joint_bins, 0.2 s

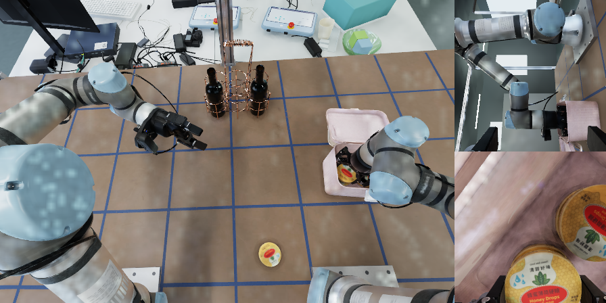R joints 66 -85 135 -141 -89 33, 416 -408 42, 0 0 -100, -83 -55 0, 72. L joints -84 -122 -86 -150 35 -92, 460 74 255, -47 -89 0, 0 0 -100, 88. Camera 183 -16 789, 41 4 -91, -2 -100 -5

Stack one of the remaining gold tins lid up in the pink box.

128 129 128 127 128 128 91 128 128 128 128 128 128 255
